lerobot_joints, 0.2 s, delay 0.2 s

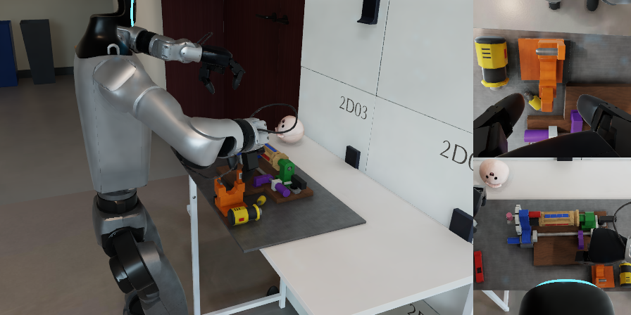R joints -39 -61 50 -2 -43 -41 -1, 248 -86 85, 1 1 -100, -6 100 1, 52, tips -17 53 129, -19 116 126, -50 44 59. L joints -55 87 -60 -32 0 45 -3, 321 213 199, 16 -4 -99, 95 -25 17, 51, tips 13 53 125, 14 113 132, 46 41 54. Camera -90 -920 514, 34 85 -40, 93 -37 1
{"right_j1.pos": -39.3, "right_j2.pos": -61.0, "right_j3.pos": 50.4, "right_j4.pos": -1.6, "right_j5.pos": -43.3, "right_j6.pos": -40.7, "right_j7.pos": -1.3, "right_grip.pos": 55, "right_thumb_x.pos": -17.4, "right_thumb_y.pos": 53.4, "right_thumb_z.pos": 128.8, "right_index_x.pos": -19.2, "right_index_y.pos": 116.1, "right_index_z.pos": 126.4, "right_middle_x.pos": -50.2, "right_middle_y.pos": 43.9, "right_middle_z.pos": 58.6, "left_j1.pos": -54.6, "left_j2.pos": 87.1, "left_j3.pos": -60.0, "left_j4.pos": -31.5, "left_j5.pos": -0.3, "left_j6.pos": 45.4, "left_j7.pos": -3.0, "left_grip.pos": 54, "left_thumb_x.pos": 12.7, "left_thumb_y.pos": 52.6, "left_thumb_z.pos": 125.0, "left_index_x.pos": 14.0, "left_index_y.pos": 112.8, "left_index_z.pos": 131.9, "left_middle_x.pos": 46.0, "left_middle_y.pos": 40.5, "left_middle_z.pos": 54.2}

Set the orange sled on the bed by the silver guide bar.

{"right_j1.pos": -37.4, "right_j2.pos": -58.8, "right_j3.pos": 51.9, "right_j4.pos": 1.8, "right_j5.pos": -48.5, "right_j6.pos": -40.1, "right_j7.pos": -5.5, "right_grip.pos": 52, "right_thumb_x.pos": -17.5, "right_thumb_y.pos": 52.9, "right_thumb_z.pos": 128.9, "right_index_x.pos": -19.3, "right_index_y.pos": 116.5, "right_index_z.pos": 126.4, "right_middle_x.pos": -50.2, "right_middle_y.pos": 43.9, "right_middle_z.pos": 58.4, "left_j1.pos": -54.6, "left_j2.pos": 87.1, "left_j3.pos": -60.0, "left_j4.pos": -31.5, "left_j5.pos": -0.3, "left_j6.pos": 45.4, "left_j7.pos": -3.0, "left_grip.pos": 59, "left_thumb_x.pos": 12.6, "left_thumb_y.pos": 52.8, "left_thumb_z.pos": 125.0, "left_index_x.pos": 14.0, "left_index_y.pos": 112.4, "left_index_z.pos": 131.9, "left_middle_x.pos": 46.0, "left_middle_y.pos": 40.5, "left_middle_z.pos": 54.1}
